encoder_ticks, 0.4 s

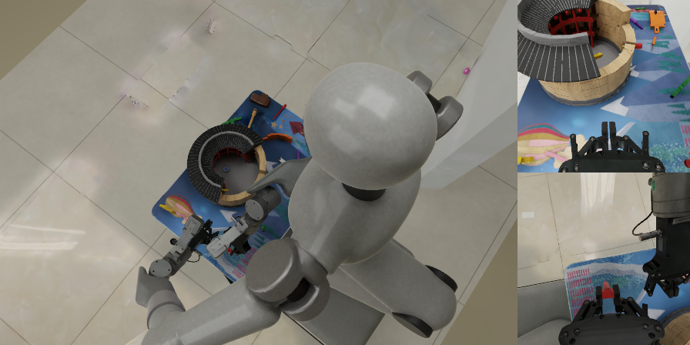R joints 12 3 -71 -91 -6 58 21, 184 211 148, 7 52 -85, 99 -11 2, 15. L joints -41 49 102 -58 -42 -36 -38, 298 191 89, 8 -81 -58, -99 -10 0, 2. Camera 14 285 1431, 19 -23 -95, -78 -63 0
2187,2078,1241,1010,1982,2712,2291,15,1585,2603,3209,1383,1575,1634,1619,2

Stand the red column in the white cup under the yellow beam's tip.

2028,2222,1405,782,2002,2739,2189,0,1585,2603,3209,1383,1575,1634,1619,2
